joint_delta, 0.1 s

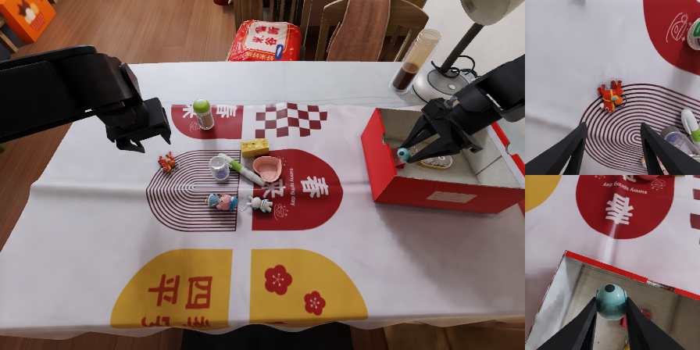R joints -65 59 77 -84 -39 74 18, 486 -271 120, -11 51 -85, 98 22 0, 28. L joints 63 -47 -80 106 106 78 -50, 526 258 89, 8 -2 -100, 38 -93 4, 54. Torso joints 80. Base. Camera 217 23 500, 49 0 -87, 1 -100 1

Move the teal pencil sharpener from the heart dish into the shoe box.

R565480470523605485422494 L501520500485515550488499 B500500499
